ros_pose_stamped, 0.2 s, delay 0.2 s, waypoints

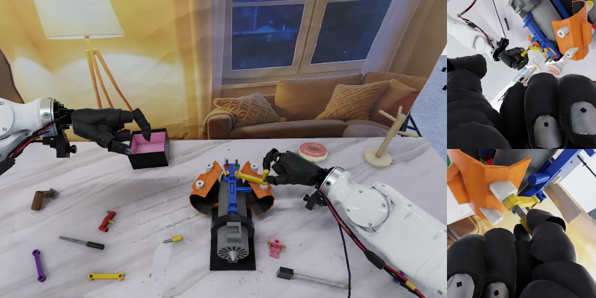R 527 -114 182, -5 88 -48, -100 -3 5, 9, tips -49 -119 188, -39 -136 193, -50 -116 104, -25 -109 113, -14 -106 108. L 486 180 328, -47 -81 -36, 88 -43 -20, 43, tips -28 111 211, -14 155 213, -23 116 122, -2 109 119, 11 106 111. Camera 88 -19 703, 71 2 -70, 1 -100 -2
right_pose: {position: {x: 0.5273, y: -0.1143, z: 0.1819}, orientation: {x: -0.608, y: 0.608, z: 0.380, w: 0.342}}
right_gripper: {position: 0.0094}
right_thumb: {thumb_x: -0.0485, thumb_y: -0.1192, thumb_z: 0.1877}
right_index: {index_x: -0.0386, index_y: -0.1358, index_z: 0.1933}
right_middle: {middle_x: -0.0498, middle_y: -0.1158, middle_z: 0.1037}
right_ring: {ring_x: -0.0254, ring_y: -0.1086, ring_z: 0.1129}
right_little: {little_x: -0.0140, little_y: -0.1064, little_z: 0.1075}
left_pose: {position: {x: 0.4861, y: 0.1796, z: 0.3283}, orientation: {x: 0.666, y: 0.484, z: -0.519, w: 0.229}}
left_gripper: {position: 0.0427}
left_thumb: {thumb_x: -0.0279, thumb_y: 0.1111, thumb_z: 0.2111}
left_index: {index_x: -0.0138, index_y: 0.1553, index_z: 0.2134}
left_middle: {middle_x: -0.0233, middle_y: 0.1162, middle_z: 0.1216}
left_ring: {ring_x: -0.0024, ring_y: 0.1093, ring_z: 0.1191}
left_little: {little_x: 0.0112, little_y: 0.1059, little_z: 0.1113}

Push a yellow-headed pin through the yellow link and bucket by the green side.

right_pose: {position: {x: 0.5253, y: -0.1136, z: 0.1678}, orientation: {x: -0.608, y: 0.609, z: 0.382, w: 0.338}}
right_gripper: {position: 0.0000}
right_thumb: {thumb_x: -0.0486, thumb_y: -0.1192, thumb_z: 0.1877}
right_index: {index_x: -0.0387, index_y: -0.1359, index_z: 0.1934}
right_ring: {ring_x: -0.0254, ring_y: -0.1087, ring_z: 0.1128}
left_pose: {position: {x: 0.4860, y: 0.1797, z: 0.3288}, orientation: {x: 0.666, y: 0.484, z: -0.520, w: 0.228}}
left_gripper: {position: 0.0447}
left_thumb: {thumb_x: -0.0266, thumb_y: 0.1120, thumb_z: 0.2107}
left_index: {index_x: -0.0131, index_y: 0.1539, index_z: 0.2128}
